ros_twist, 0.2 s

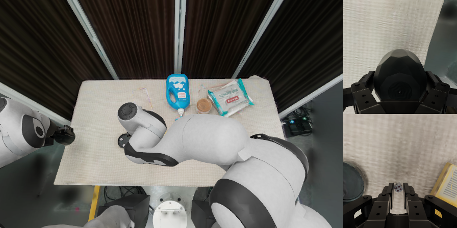R 403 181 55, -1 0 -100, 26 -96 0, 14. L 345 530 143, 0 0 -100, -28 96 0, 69. Camera 205 12 908, 37 4 -93, 10 -99 0

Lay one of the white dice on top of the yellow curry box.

right_twist: {linear: {x: 0.029, y: -0.142, z: 0.000}, angular: {x: 0.00, y: 0.01, z: -0.35}}
right_gripper: {position: 0.000}
left_twist: {linear: {x: 0.000, y: 0.000, z: 0.000}, angular: {x: 0.00, y: 0.00, z: 0.00}}
left_gripper: {position: 0.030}
